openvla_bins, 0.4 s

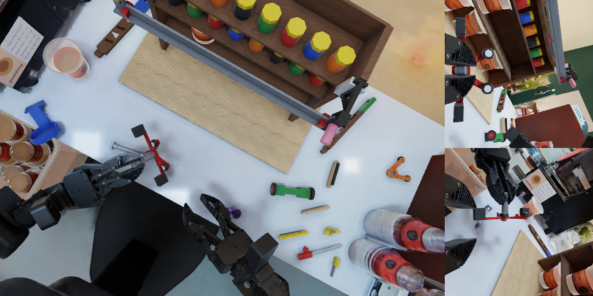R -61 129 657, -62 -66 42, 76 -37 53, 40. L -197 35 670, 91 -39 14, 34 90 26, 12. Camera 840, 9 -9 -99

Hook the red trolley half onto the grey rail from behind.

120 137 132 148 137 116 100 144 144 115 142 152 127 0
